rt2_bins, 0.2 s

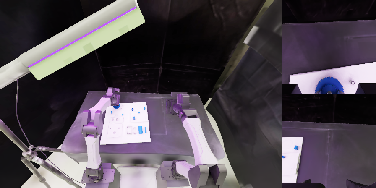R 335 -255 224, 75 -1 -66, -2 -100 -1, 74. L 528 193 50, 62 -7 -79, -11 -99 0, 31. Camera -102 -9 882, 67 -3 -74, -3 -100 1

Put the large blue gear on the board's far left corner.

0 128 128 128 128 128 128 1 129 128 124 128 127 128 173
